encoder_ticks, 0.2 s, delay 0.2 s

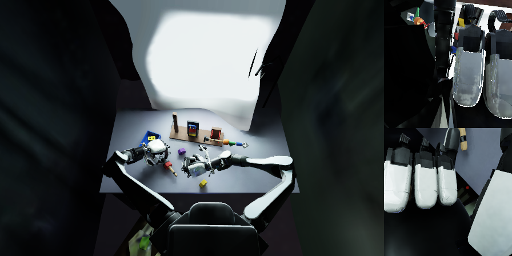R joints -32 -76 59 -89 41 -75, 339 93 105, 37 31 -88, 62 -78 -2, 55, tips 41 117 75, 45 35 81, 22 79 11, 36 77 -2, 48 77 -19. L joints 69 -60 86 31 -64 19, 363 250 25, -40 -49 -77, 75 -66 3, 24, tips 20 -98 80, 21 -47 81, 16 -73 18, 32 -72 8, 49 -71 -4. Camera -127 50 1248, 51 3 -86, 6 -100 0
1679,1178,2717,1031,2514,1196,55,41,117,75,45,35,81,22,79,11,36,77,-2,48,77,-19,2836,1363,3025,2405,1319,2267,24,20,-98,80,21,-47,81,16,-73,18,32,-72,8,49,-71,-4

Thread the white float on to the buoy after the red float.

1659,1232,2728,1031,2533,1284,63,41,116,75,45,36,81,22,79,11,36,77,-2,48,77,-19,2836,1363,3025,2405,1319,2267,10,21,-98,80,21,-47,81,16,-73,18,32,-72,8,49,-71,-4
